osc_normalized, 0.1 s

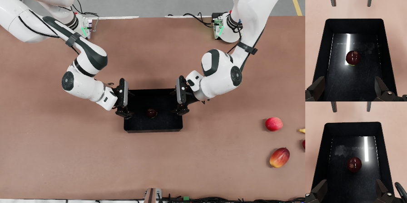R 560 -87 196, -1 57 -82, 100 3 0, 89. L 551 106 195, 1 -57 -82, -100 -3 1, 89. Camera 846 30 1064, -33 -2 -94, -1 100 -2

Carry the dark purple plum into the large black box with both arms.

[-0.002, 0.000, -0.002, 0.000, 0.000, 0.000, -1.00, 0.000, 0.000, 0.000, 0.000, 0.000, 0.000, -1.00]
